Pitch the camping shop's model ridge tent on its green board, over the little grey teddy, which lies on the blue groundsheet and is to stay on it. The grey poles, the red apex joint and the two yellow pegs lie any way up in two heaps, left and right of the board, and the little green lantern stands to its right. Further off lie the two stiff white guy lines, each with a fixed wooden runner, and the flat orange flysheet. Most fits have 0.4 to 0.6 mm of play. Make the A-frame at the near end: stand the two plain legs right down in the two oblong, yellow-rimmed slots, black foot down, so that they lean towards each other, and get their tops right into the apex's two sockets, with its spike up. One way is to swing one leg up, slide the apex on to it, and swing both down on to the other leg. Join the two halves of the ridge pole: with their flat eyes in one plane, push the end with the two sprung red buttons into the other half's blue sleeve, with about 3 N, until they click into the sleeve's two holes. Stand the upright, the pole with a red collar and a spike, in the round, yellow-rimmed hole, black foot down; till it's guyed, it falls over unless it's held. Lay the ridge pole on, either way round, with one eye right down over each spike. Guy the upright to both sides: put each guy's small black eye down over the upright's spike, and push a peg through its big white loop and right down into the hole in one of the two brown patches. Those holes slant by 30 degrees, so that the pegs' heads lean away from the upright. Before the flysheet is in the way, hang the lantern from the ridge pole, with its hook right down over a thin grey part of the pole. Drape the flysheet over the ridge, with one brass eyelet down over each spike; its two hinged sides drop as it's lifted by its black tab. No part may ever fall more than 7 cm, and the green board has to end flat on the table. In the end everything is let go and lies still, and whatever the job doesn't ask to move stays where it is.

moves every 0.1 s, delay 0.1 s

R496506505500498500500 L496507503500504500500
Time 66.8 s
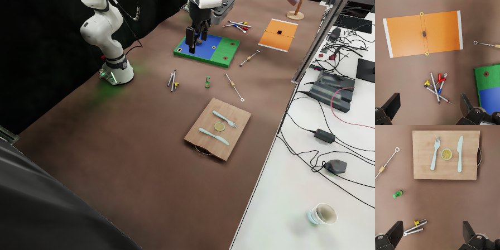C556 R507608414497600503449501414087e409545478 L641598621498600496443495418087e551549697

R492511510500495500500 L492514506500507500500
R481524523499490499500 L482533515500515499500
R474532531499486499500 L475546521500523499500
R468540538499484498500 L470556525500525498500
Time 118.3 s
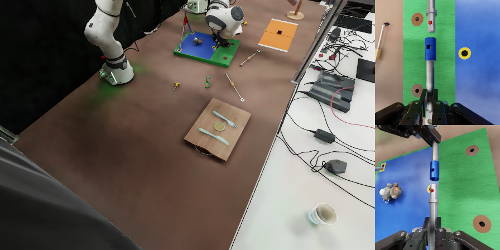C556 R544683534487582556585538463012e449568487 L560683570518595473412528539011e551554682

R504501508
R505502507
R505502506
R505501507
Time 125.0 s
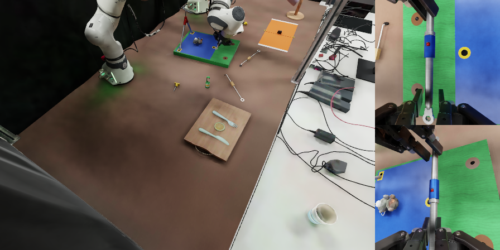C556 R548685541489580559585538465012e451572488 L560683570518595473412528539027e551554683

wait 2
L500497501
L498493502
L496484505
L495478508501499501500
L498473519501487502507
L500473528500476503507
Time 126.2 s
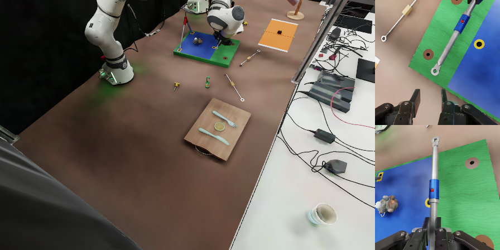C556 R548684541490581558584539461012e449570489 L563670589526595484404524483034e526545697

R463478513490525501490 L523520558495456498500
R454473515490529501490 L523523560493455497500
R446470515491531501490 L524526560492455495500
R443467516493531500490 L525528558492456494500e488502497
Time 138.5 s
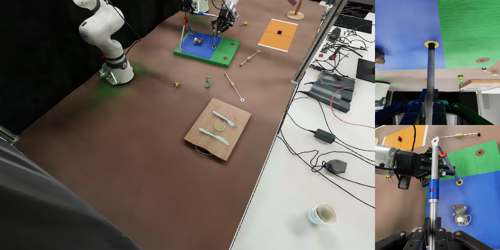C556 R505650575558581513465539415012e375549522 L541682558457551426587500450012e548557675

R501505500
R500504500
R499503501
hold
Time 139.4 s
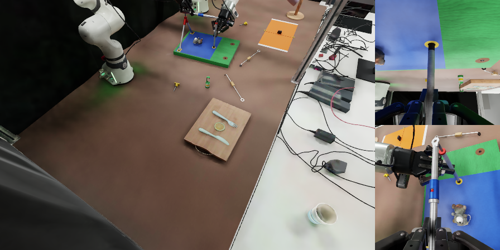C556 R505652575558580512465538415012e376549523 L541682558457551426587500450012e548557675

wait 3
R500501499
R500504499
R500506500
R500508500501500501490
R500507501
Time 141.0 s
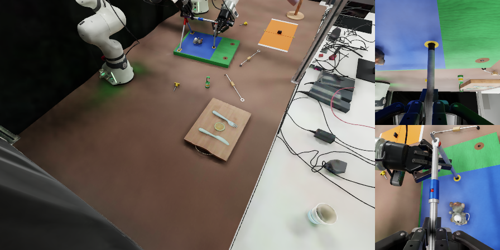C556 R505659575558581513464539415012e381549524 L541682558457551426587500450012e548557675

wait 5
R500500500500500501516
R500500500500500501516
R500500500500500501516
R499500500500500500508
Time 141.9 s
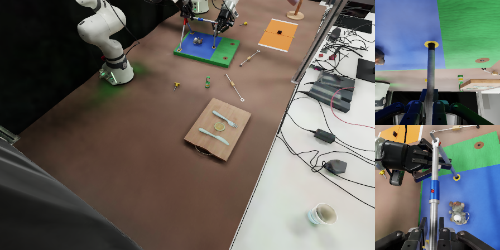C556 R505659575557581513464539415024e381549524 L541682558457551426587500450012e548557675

hold
hold
hold
hold
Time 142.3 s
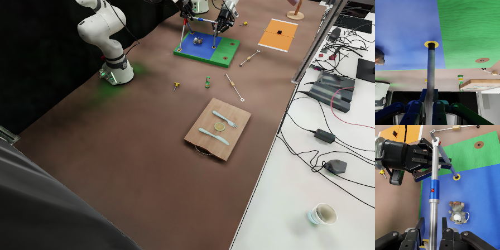C556 R505659575557581513464539415028e381549523 L541682558457551426587500450012e548557675

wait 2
R498497500
R496494499
R490487497499499500500
R487482494498497501500
R491481482491488503509
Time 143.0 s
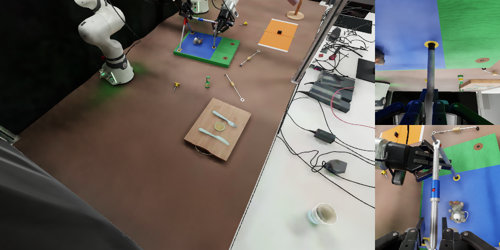C556 R503655574557581513465538415028e378548521 L541682558457551426587500450012e548557675

R498485469485479504509
R514497453482473505507
R523508449481469506500
R531518445483470506500
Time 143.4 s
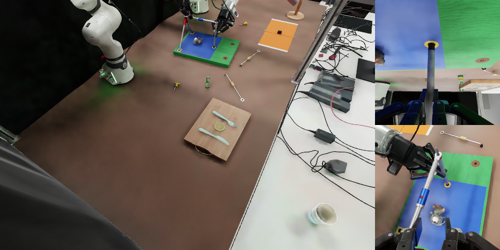C556 R504651560549587511494516401037e377545511 L541682558457551426587500450012e548557675

R534517447485471506500
R533519450486472505500
R533520451488474505500
R536524448488473505500
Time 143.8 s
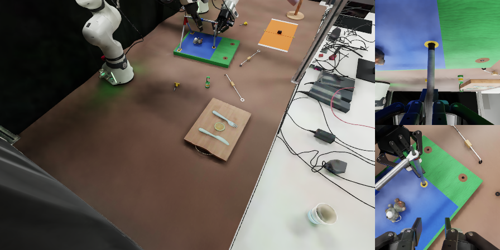C556 R516658539539592509531496405037e393543502 L541682558457551426587500450012e548557675

R539526444488471506500
R540526446490472506500
R538525449491473506500
R536525452491473506500
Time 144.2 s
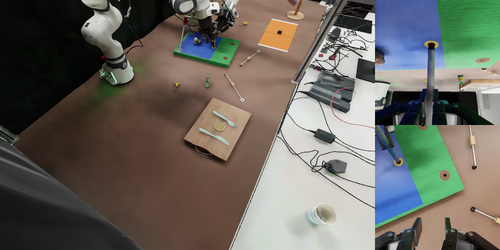C556 R532670513527596506571485431037e416547491 L541682558457551426587500450012e548557675

R536526451492473506500
R537528451493473506500
R537528452494473506500
R537531453494470507500
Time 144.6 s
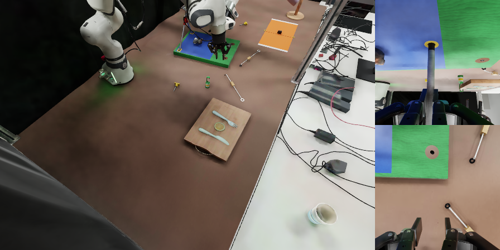C556 R547681492517598504593485468037e434557479 L541682558457551426587500450012e548557675

R539533450495468508500
R535534454496469508500
R530532463497470508500
R519522480497478506500
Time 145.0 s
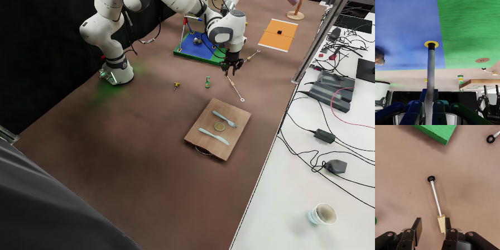C556 R560696473505600501599495515037e449574468 L541682558457551426587500450012e548557675

R512514489499486504500
R504505495499493502500
R501501497
hold
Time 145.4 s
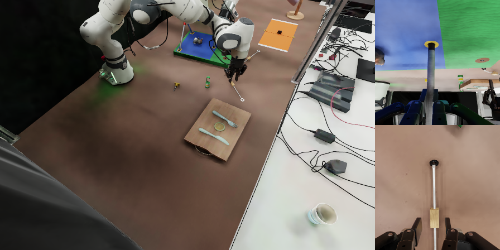C556 R564701468500600500595500532037e455584466 L541682558457551426587500450012e548557675

hold
hold
hold
hold
hold
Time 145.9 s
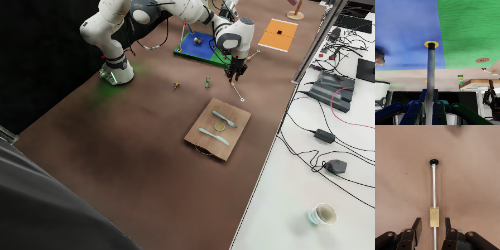C556 R564701468500600500595500532037e455584466 L541682558457551426587500450012e548557675

hold
R500503500
R500506500
R501508500
R502508499
R502508499501500499500
R502508499
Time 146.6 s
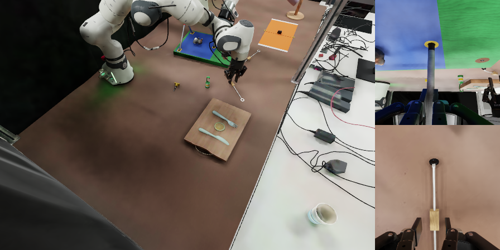C556 R564704468499600500595501533037e456585465 L541682558457551426587500450012e548557675

R501508500
R501507500
R501504500
R501505499
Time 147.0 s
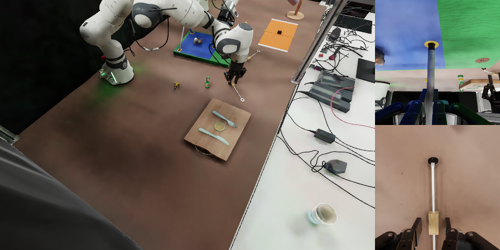C556 R565707468500600501595500533037e457587465 L541682558457551426587500450012e548557675

R501506499
R501508500
R502508500
R501506500
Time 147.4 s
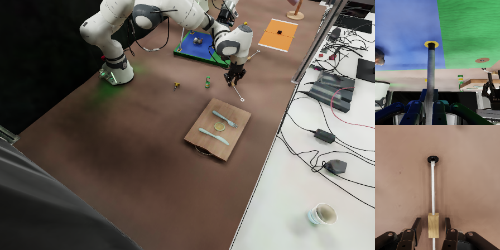C556 R564709468500600501594500533037e457588465 L541682558457551426587500450012e548557675

R501503499499500500463
R501503499499499500463
R500500500500500500465
R500500500500500500476
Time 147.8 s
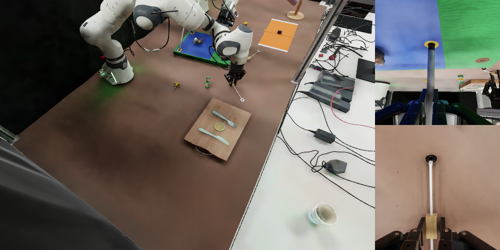C556 R565710468500600500594500533019e458589465 L541682558457551426587500450012e548557675

R499500500500500500485
R500500500500500500485
R500500500500500500485
R500497500
R500493500
R499484500
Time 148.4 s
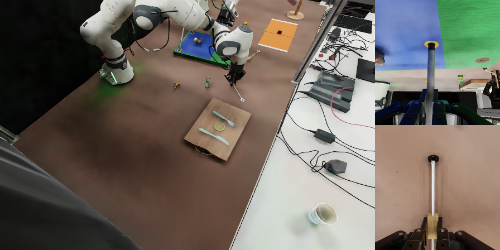C556 R565709468500600500594500533015e458588465 L541682558457551426587500450012e548557675

R499478501
R497469505502499501490
R496464509504499502490
R493460522509498504490
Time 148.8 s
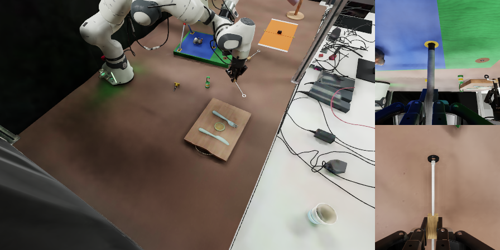C556 R565699469500600502594500534015e456584466 L541682558457551426587500450012e548557675

R492459532512497506490
R490461546514497507490
R489463554514497507490
R487467561515496507490
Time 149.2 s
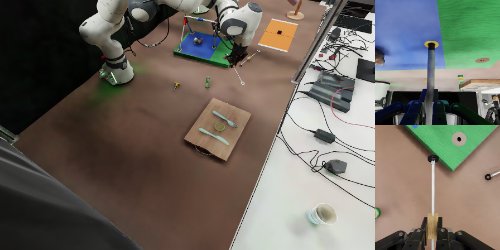C556 R562682485491598519593501537015e453580466 L541682558457551426587500450012e548557675

R486470562516497507490
R488475560515497506490
R489479558515497506490
R488482560515497506490
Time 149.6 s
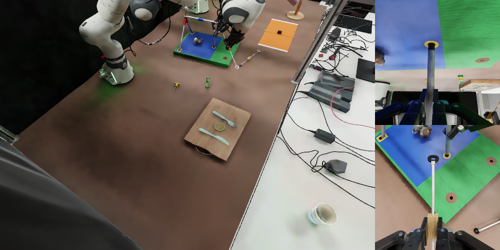C556 R556670511480590539591501542015e454580468 L541682558457551426587500450012e548557675

R488484563516497506490
R489492558516498506490
R490499552517498506490
R494506534514498505490
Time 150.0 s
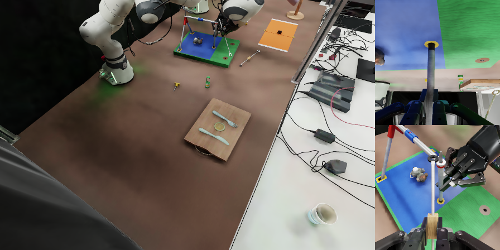C556 R551665536471577557589499546015e457584470 L541682558457551426587500450012e548557675

R496507522510498503490
R499502510504499501490
R500498505
R501498501
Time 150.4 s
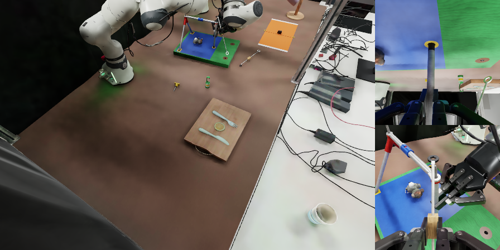C556 R550667544467568565588497548015e460589469 L541682558457551426587500450012e548557675

hold
hold
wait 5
R500501501500501500490
R500502502499502499490
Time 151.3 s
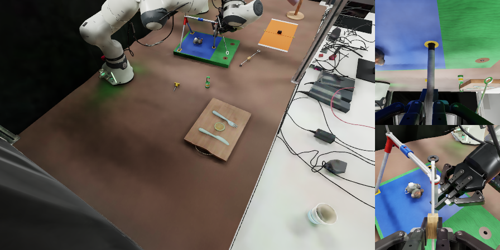C556 R550667544467568565588497547015e460589470 L541682558457551426587500450012e548557675

R500505501
R499506500
R500507499
R501508500
